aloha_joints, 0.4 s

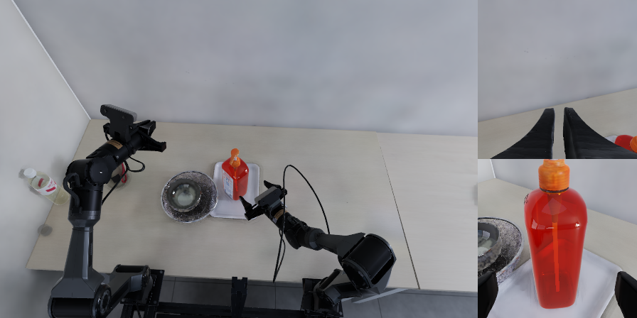R joints 51 84 -22 7 -42 -4, 292 -58 179, 76 58 -30, 61 -79 0, 99. L joints 4 61 -81 -25 48 25, 322 236 478, 89 -28 -36, -30 -95 0, 9. Camera -142 -16 1055, 54 2 -84, 5 -100 1
[0.077, 1.059, -1.415, -0.440, 0.834, 0.442, 0.09, 0.892, 1.471, -0.385, 0.117, -0.733, -0.078, 0.99]

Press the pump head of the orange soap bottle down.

[0.077, 1.059, -1.415, -0.440, 0.834, 0.442, 0.09, 0.900, 1.416, -0.374, 0.137, -0.690, -0.099, 1.00]
